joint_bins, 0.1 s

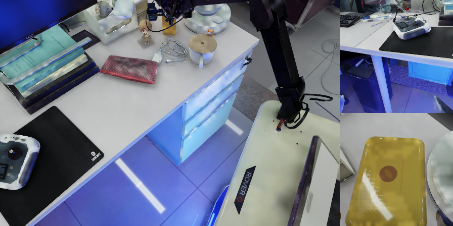R joints -8 123 99 -26 35 37, 529 -477 107, 40 -65 -65, -85 -53 1, 87. L joints -4 0 0 -9 -7 4, 235 301 121, 98 5 -19, 4 -100 -8, 87. Camera 141 270 724, 24 -47 -85, -89 -46 0

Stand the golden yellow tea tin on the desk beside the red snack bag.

126 131 130 129 127 127 242 128 128 128 128 128 128 255
